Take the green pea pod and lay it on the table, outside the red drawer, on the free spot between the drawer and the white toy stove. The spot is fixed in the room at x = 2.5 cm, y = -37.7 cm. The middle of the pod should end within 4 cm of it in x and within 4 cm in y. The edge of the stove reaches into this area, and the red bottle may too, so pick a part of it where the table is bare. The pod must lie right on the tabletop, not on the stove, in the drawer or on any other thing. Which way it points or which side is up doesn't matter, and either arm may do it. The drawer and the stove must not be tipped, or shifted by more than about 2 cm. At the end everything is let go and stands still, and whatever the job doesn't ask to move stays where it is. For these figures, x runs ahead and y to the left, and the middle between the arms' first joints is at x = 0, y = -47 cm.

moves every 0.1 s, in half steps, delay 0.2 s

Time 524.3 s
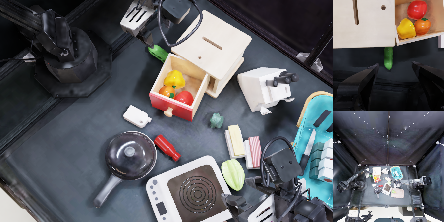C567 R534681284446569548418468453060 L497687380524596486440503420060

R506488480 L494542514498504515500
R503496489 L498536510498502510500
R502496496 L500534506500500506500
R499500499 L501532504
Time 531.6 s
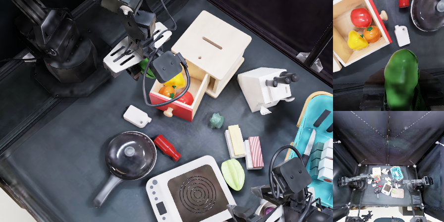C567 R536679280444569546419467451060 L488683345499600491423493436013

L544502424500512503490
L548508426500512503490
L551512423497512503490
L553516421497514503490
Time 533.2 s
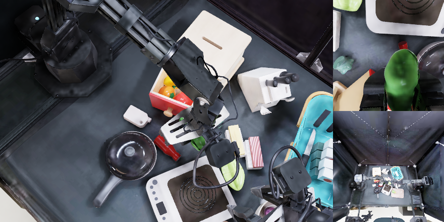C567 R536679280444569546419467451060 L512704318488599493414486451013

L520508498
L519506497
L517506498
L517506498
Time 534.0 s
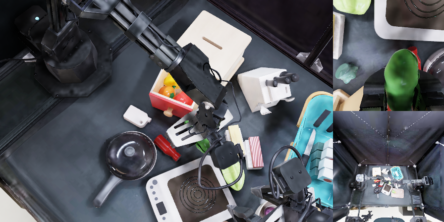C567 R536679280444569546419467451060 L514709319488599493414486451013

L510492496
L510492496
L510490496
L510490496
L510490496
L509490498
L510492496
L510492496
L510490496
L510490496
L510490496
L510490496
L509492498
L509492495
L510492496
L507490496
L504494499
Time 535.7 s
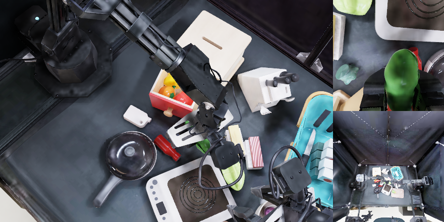C567 R536679280444569546419467451060 L515709318489599493414487451013

L506492500
L506492500
L503494500
L504492499
L503494497
L504492496500492494490
L506490495500482489490
L506488495504474483490
L502488493505470479490
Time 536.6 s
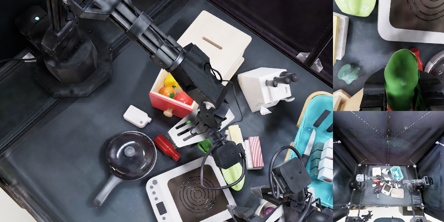C567 R536679280444569546419467451060 L517708319493599492418490444013

L495494491505470479490
L495494491504470478490
L496496496504470478490
L496496496504470478490
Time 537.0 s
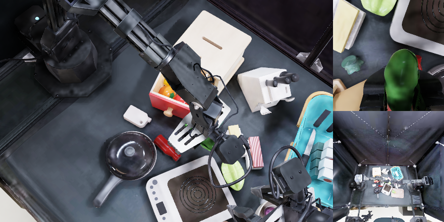C567 R536679280444569546419467451060 L518707318507600495432501427013

L494500500505470479490
L496504498507472478490
L493506501507472478490
L494506503507472478490
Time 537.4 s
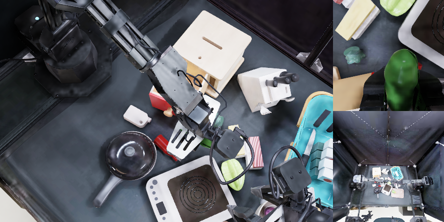C567 R536679280444569546419467451060 L518708318520598502450511414013

L494506503505476482490
L494506505506478483490
L494504503503488489490
L494502500503500494490
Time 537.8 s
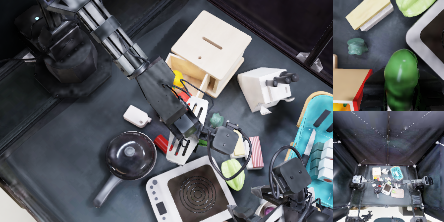C567 R536679280444569546419467451060 L518709319529595509468518407013

L494500500
L493502501
L494500500
L494500500
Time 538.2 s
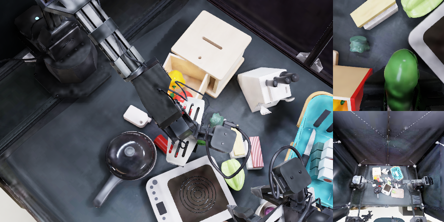C567 R536679280444569546419468451060 L518709319530595509469519407013

L493500498
L496498498
L494500500
L496498498
L493500501
L493500501
L494500500
L496498498
L494500500
L496500498
L493500498
L494498497
L494500500
L494500497
L493500498
R499496499 L494498500
L496498498
L494502500
L493500498
L490502498501502499514
L490504498501502499512
L487506495501502499509
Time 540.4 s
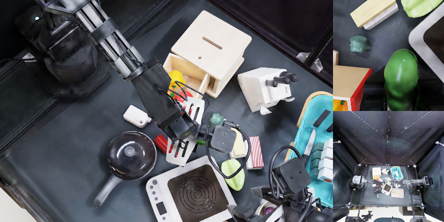C567 R536679280445569546419467451060 L518709319530595509469519407019

L486506497
L487506495
L490504498
L492504500
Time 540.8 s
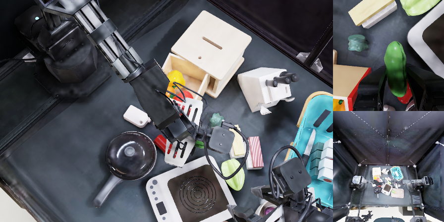C567 R536679280445569546419467452060 L517710319530595509469519407023

L493504501
R500496500 L494502500
L494502500
L494502500
L493502501
L493504501
L492504497
L493502498
L493502501
L493502501
L493502501
L493502501
L493504501
L494500500
L494502500
L494504500
L494502500
L493504498
L493504501
L494502500
L496502498
L494502500
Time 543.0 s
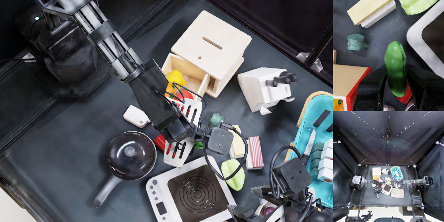C567 R536679280444569546419467451060 L517710319530595509468519407023

L496500498500500500517
L496500498500500500517
L494502500500502500509
L496502498
L496500498
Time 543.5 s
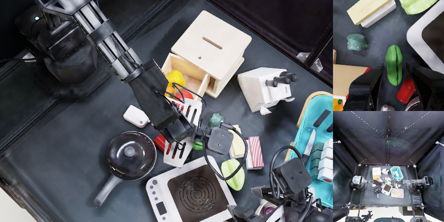C567 R536679280444569546419467451060 L517710319530595509468519407039

L496500498
L496502501
L494502500
hold
L496502501
L494482497
L492468497
L486442494
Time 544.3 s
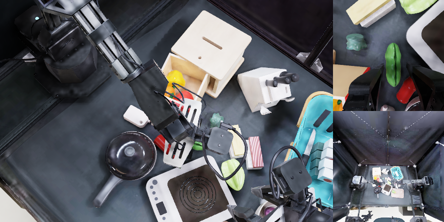C567 R536679280444569546419467451060 L516709319530595509468519407039

L489420488
L491412487
L491414487
L493444490
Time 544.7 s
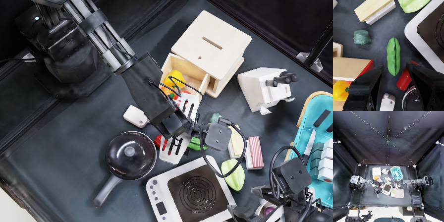C567 R536679280444569546419467451060 L514699319529595510468520407039

L498470489
L500488494
L502490493
L503490492
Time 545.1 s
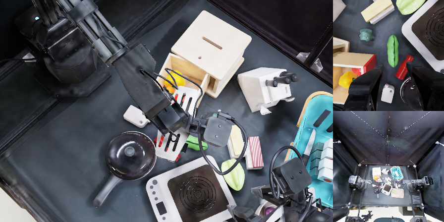C567 R536679280444569546419467451060 L513693318529595510468520407039

L502492493
L503492494
L502492493
L503492494
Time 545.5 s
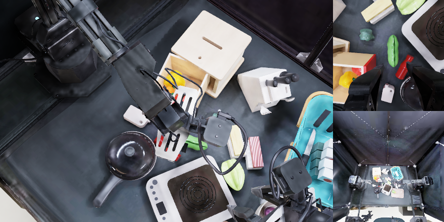C567 R536679280444569546419467451060 L513693318529595510468520407039

L503492494
L503492494
L503492492
L503492494
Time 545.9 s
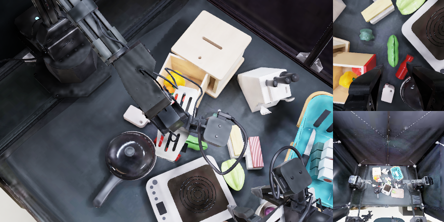C567 R536679280444569546419467451060 L513693318529595510468519407039

L502492493
L503490492
R499496501 L502492496
L503492494
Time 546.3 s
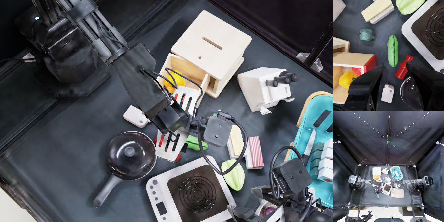C567 R536679280444569546419467451060 L513693318529595510468519407039

L502494493
L503490494
L505492493
L503492494
L502494496
L503492494
L502492493
L502492493
L502492493
L503492494
L503492494
L505490493
L502494493
L502492493
L502490493
L503492494
L502492493
L502492493
done
